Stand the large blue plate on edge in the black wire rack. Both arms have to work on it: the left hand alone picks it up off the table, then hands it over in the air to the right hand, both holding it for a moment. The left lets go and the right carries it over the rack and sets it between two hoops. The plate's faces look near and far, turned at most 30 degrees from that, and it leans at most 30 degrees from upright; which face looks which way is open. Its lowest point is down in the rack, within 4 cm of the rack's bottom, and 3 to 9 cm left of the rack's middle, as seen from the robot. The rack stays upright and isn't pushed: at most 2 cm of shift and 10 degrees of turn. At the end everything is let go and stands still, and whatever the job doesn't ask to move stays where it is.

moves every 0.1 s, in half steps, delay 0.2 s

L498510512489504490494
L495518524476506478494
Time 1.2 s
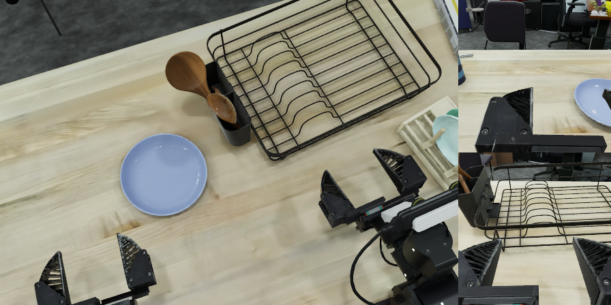C569 R555719333460515590591499541093 L444712296469503595595502531093

L497522537464510465489
L501498545466514458491
L500492551466516453487
L503498555465518451491
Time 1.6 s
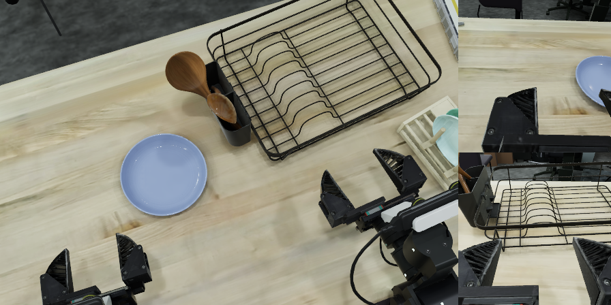C569 R555719333460515590591499541093 L442721299473527592596496529082

L506498558467518452487
L507494562469518452491
L504494563469516452487
L502494565469516452491
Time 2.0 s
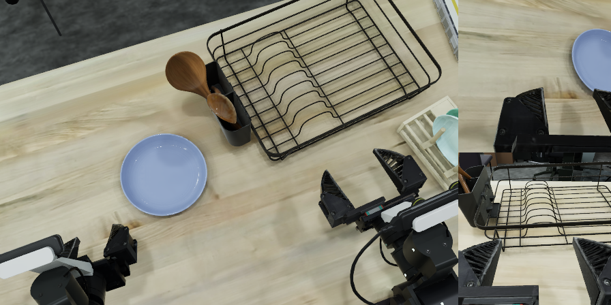C569 R555719333460515590591499541093 L442728305490559580593478528065

L500496564468514454487
L499500566468514454491
L499502566468514454491
L497506567470516455495
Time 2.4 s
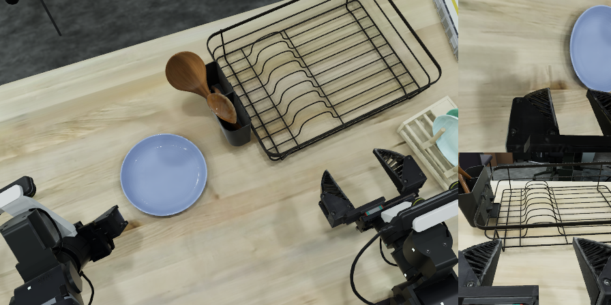C569 R555719333460515590591499541093 L443734312515579559586460532048

L499508561474514461500
L502508558479512465500
L504504546487510472500
L504502542493508478500
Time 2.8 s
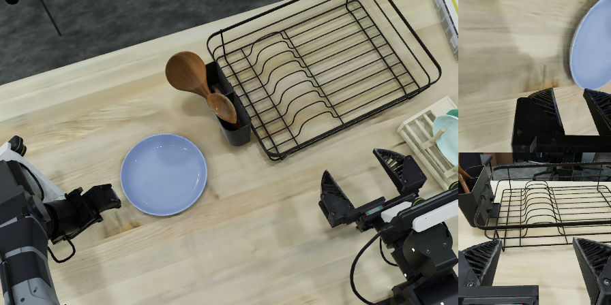C569 R555719333460515590591499541093 L444739318540585535576448540041

L503494531500506487500
L501490526505504493500
L499486521508502496500
L498488518508502496500
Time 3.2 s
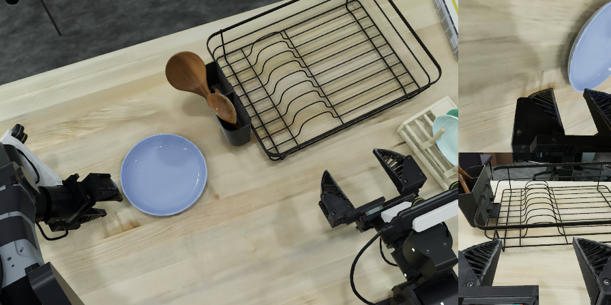C569 R555719333460515590591499541093 L445741322549583526571444543041

L498490516506502496500
L500490517505502498500
L499494515
L499496508
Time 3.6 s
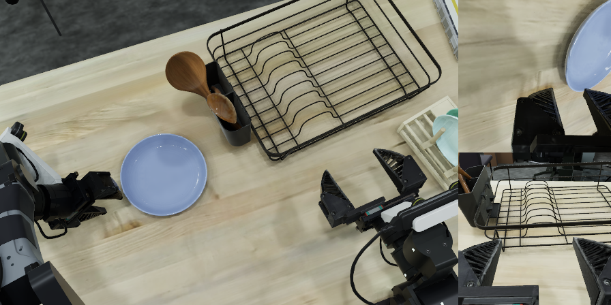C569 R555719333460515590591499541093 L445740322551582527571443542041

L500498504
hold
hold
hold
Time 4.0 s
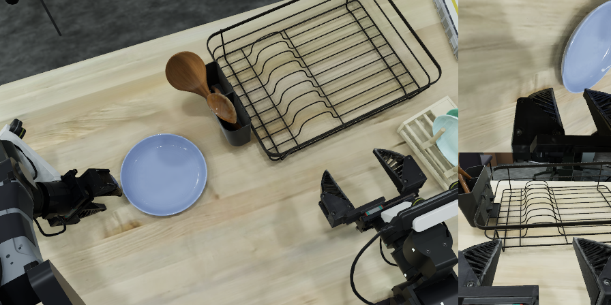C569 R555719333460515590591499541093 L445740324551581528570442541041

L509518512502498501500
L518534520502494501500
L529544515499492497500
L542548496490494492500
L538544490488496491500
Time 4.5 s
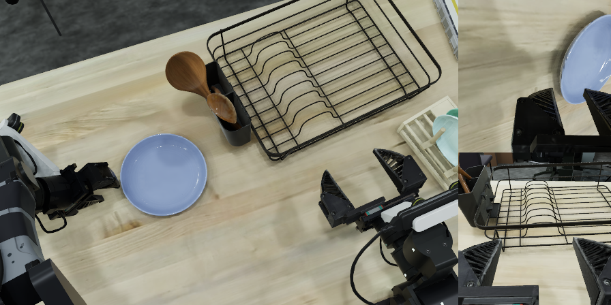C569 R555719333460515590591499541093 L444741328548581533572442537041

L531540490489496494500
L525534490491496495500
L522532487491496495494
L520532486491498497494
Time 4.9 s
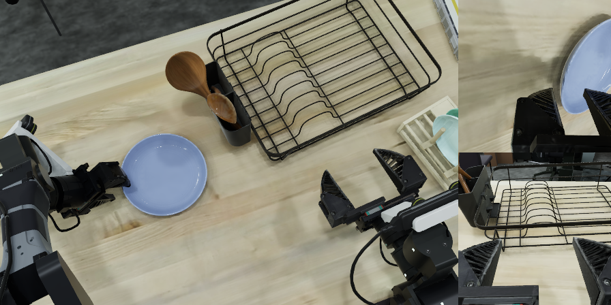C569 R555719333460515590591499541093 L448746330549581533571441538041

L523534485491498497500
L521530484491498497500
L519528483491498497487
L514528484491498497487
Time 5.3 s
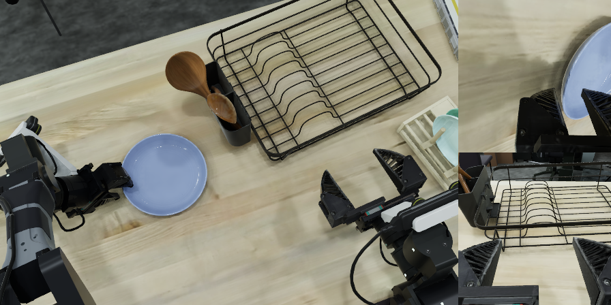C569 R555719333460515590591499541093 L449748331549580534571441539036

L515526482491498497494
L516522480491498497500
L515518482491498497500
L514518484492498497500
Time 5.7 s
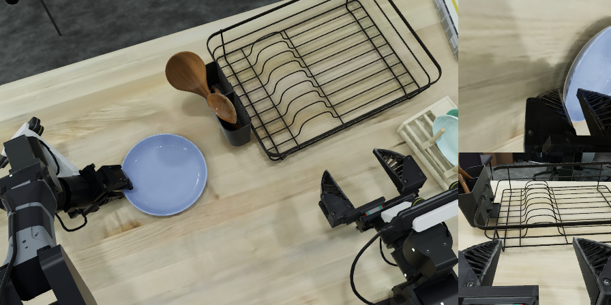C569 R555719333460515590591499541093 L449749331549580533570441539023

L514516484492500497500
L513518483492500497500
L512514485494500498500
L506510489
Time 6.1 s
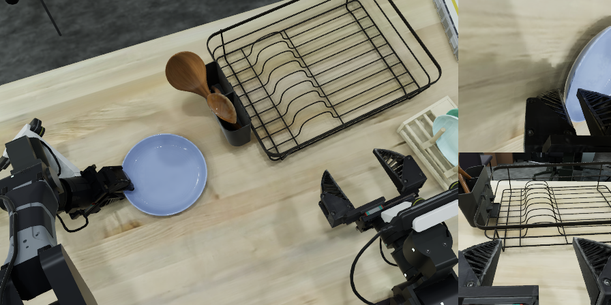C569 R555719333460515590591499541093 L450750331549580533570441540023

L502504494
hold
hold
L498500499499500502477
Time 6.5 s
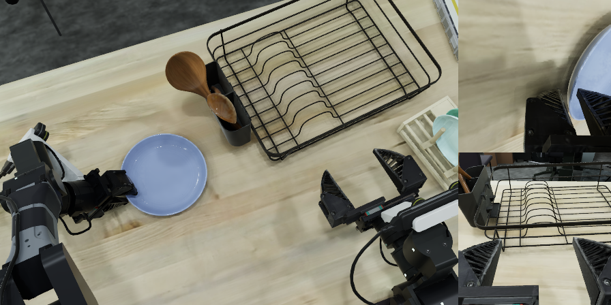C569 R555719333460515590591499541093 L451752329550581531569441541023

L500500500499500502477
L499500502500500500495
L497500501
hold
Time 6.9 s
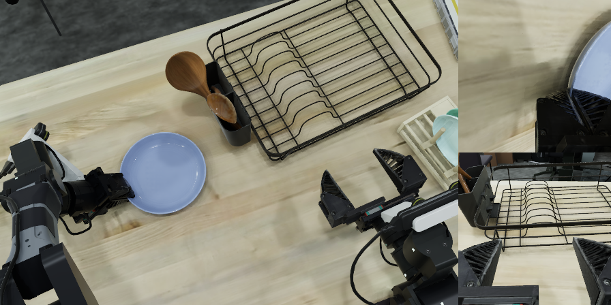C569 R555719333460515590591499541093 L451752329551580531569441541003

hold
R501486498496492494495 L498486495
R501474498490484486495 L497472490
R494448493489470479491 L507444470
R479416488492456476493 L513418454
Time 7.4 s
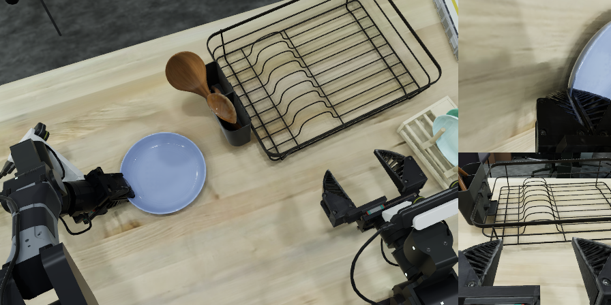C569 R557721334461519590592499539090 L452752329551580531569441542003

R468406484494446475490 L530394436527500514498
R461406484495442473493 L545380429548500520498
R461408484498440471490 L567380422556502523498
R464406489501442473493 L583388424554502520498
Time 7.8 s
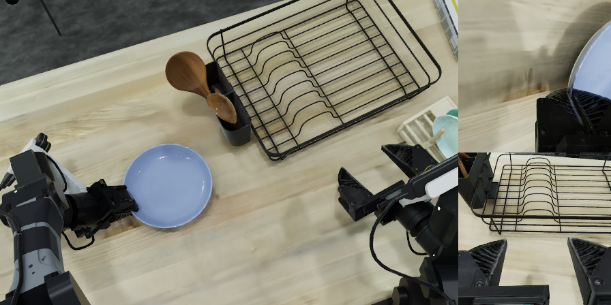C569 R559714333455538581586497550078 L456743319549581532570442541003

R468406495504444472491 L601404433551502519498
R471406498504446472493 L607416441549500518498
R474410501504448472490 L614424463548496515498
R475412506506448472493 L614432480544490514498
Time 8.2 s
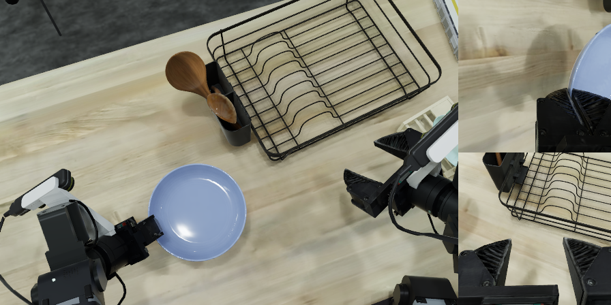C569 R555705331443555561571496571066 L471726306540573555580443518003

R469418508506448472490 L607442510542484513498
R464422510504448472493 L593452532541476515498
R465438513503454474492 L565462556539470516498
R468446516505462476495 L543470569536468518498
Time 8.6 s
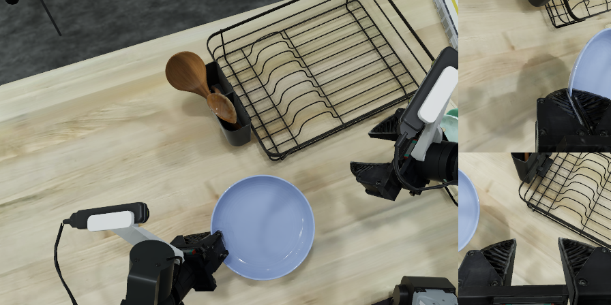C569 R552694330439569539551497586054 L499713302542557570585448491003

R474462514503470480495 L514478565531470515498
R479472511504476484500 L503476555525476513498
R488482510506484489500 L491474537518480509498
R493486508508490495500 L488474521512486507498
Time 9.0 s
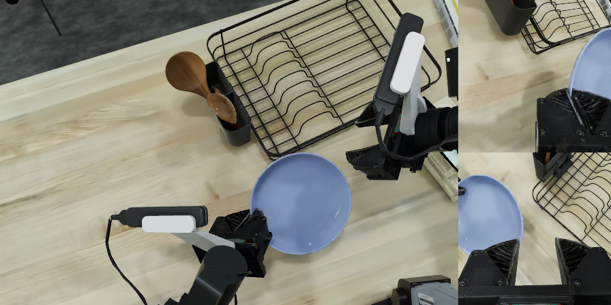C569 R547687332441577524534496594046 L511711311534547582589455488003

R494488504507494498500 L488466515512492502498
R493488502504494500500 L491462512513494500498
R493488502504494501500 L494464511511496498498
R493486502506494502500 L494464511511496498498
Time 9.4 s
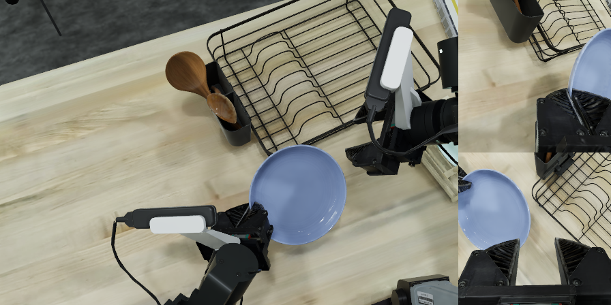C569 R547687332444579523531494595046 L511712313528546584591460492003

R494490500504494501500 L495468507509496499498
R494492500 L496472505507498498498
R494496500 L499472504506500496498
R496498499 L501480503
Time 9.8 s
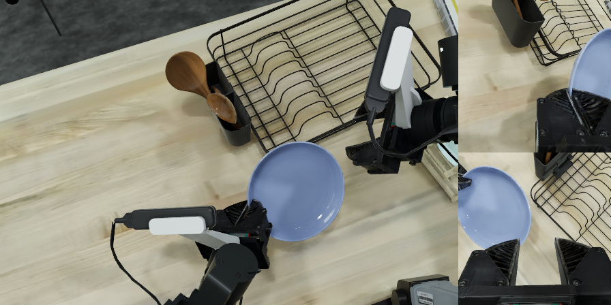C569 R547685333444579524529492595046 L510711314526544586592460493003

R496498499 L501488503
hold
hold
hold
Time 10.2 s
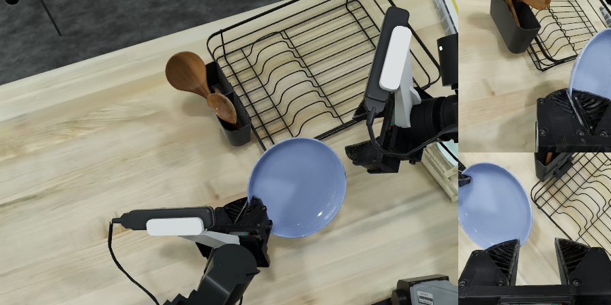C569 R546685333443579523528492596046 L510708315526542587591460492003

L504502500
L503500499
hold
hold
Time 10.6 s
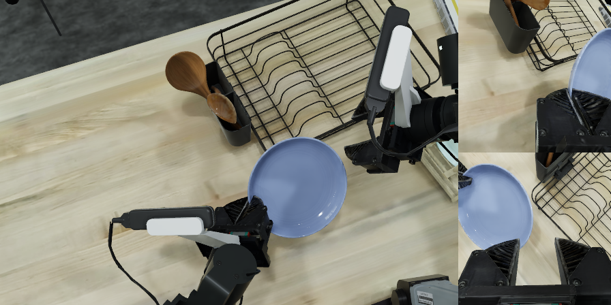C569 R546685333443579523528492596046 L510708315527542587591459491003

hold
hold
hold
R495518502489502496500
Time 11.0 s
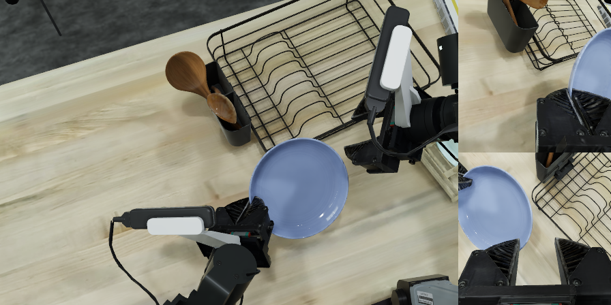C569 R546685333443579523528492596046 L511708314528542586591459491003

R488534504476500491500
R485550505467502486500
R490556511466504483500
R493554508466506481500
R493550508467506479500
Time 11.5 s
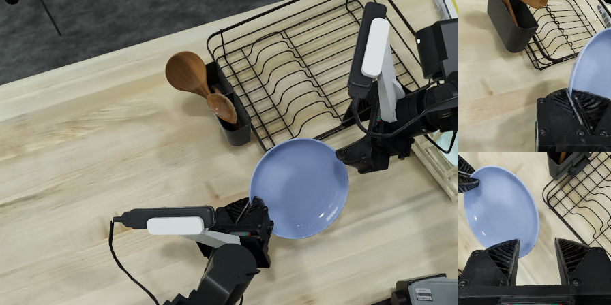C569 R542690332445583510525505597046 L511708315528542586591459491003

R489550507480506484500
R489550507491506488500
R496540500496506492490
R502536494495506492490
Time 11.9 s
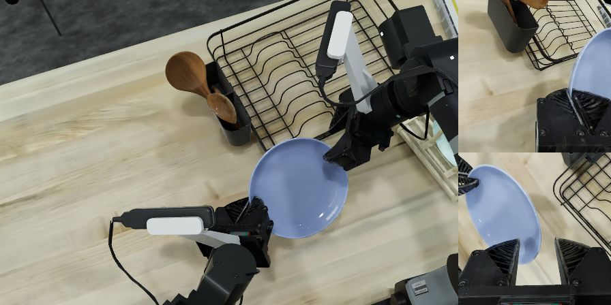C569 R539697334450587497525518595046 L511707315528542587591459491003

R508524496498506493485
R510518497498504493489
R512514496500504494495
R512514496500502494500
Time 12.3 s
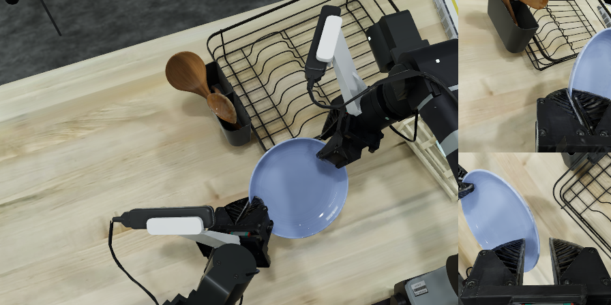C569 R537701334451587496526519594029 L510707315528542587591459491003

R512514496500502494500
R512514496500502494500
R510508497501502496489
R507502498503502499489
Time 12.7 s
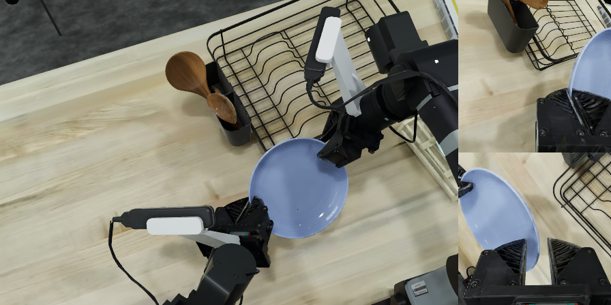C569 R537702333452587495527520594027 L510707315528542587591459491003

R504498500503502499495
hold
hold
hold
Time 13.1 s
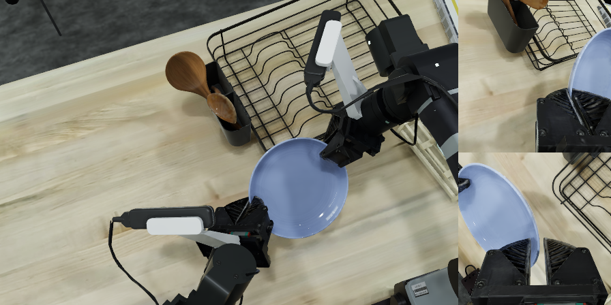C569 R538702333453588496528519594016 L510707315528542587591459491003

R500500500499500502483
R500500500499500502483
hold
hold
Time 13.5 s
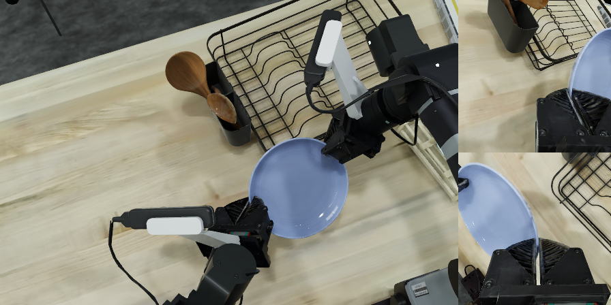C569 R539702333453588497528518594003 L510707315528542587591459491003

hold
hold
hold
hold
hold
R496500499
R496498499
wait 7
L500500500500498500538
L500500500500498500538
L500504500499500502522
R504502501 L501506498
